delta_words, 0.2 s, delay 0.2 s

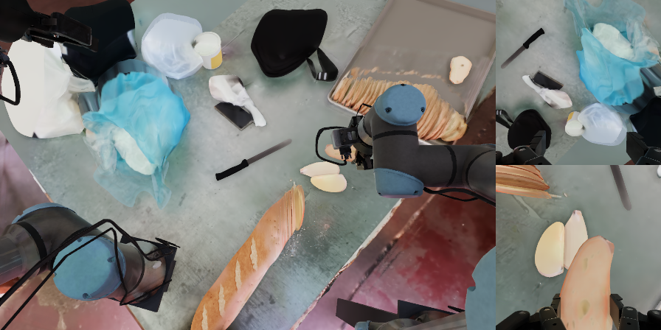R 211 744 335, -2 99 17, -10 -17 98, 56. L -358 353 399, 9 89 44, -98 0 20, 88. Camera 892, -11 92 38, 99 11 0

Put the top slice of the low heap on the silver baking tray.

R right 11 up 13 away 11 tipaway 0 open 1
